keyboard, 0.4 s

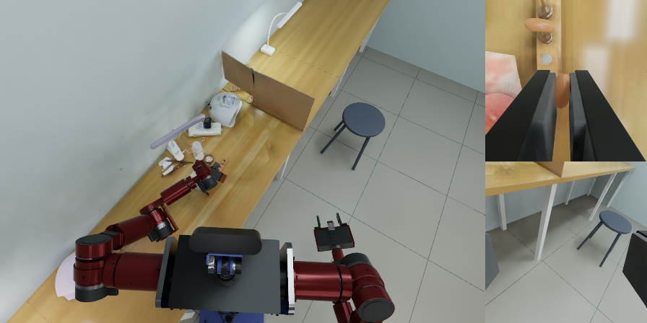R 411 1191 354, 3 35 94, 96 -27 7, 77. L -116 1272 610, 18 93 31, 87 -1 -50, 7. Camera 1326, 2 88 48, 100 -2 0

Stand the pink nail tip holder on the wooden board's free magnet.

L> f3 w15 x5
